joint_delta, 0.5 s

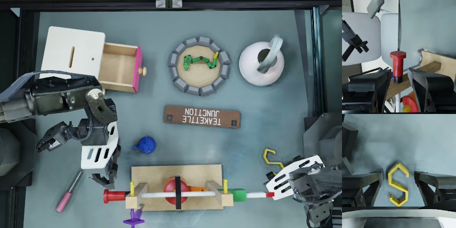R joints 21 -15 65 -1 40 -95, -57 -306 13, 0 0 -100, -47 88 0, 49. L joints 18 4 18 -48 87 -154, -63 123 203, -77 -1 -64, 64 2 -77, 23. Camera 2 -8 858, 12 0 -99, -1 -100 0

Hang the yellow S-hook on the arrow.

R499500511503494502458 L500500500500500500501
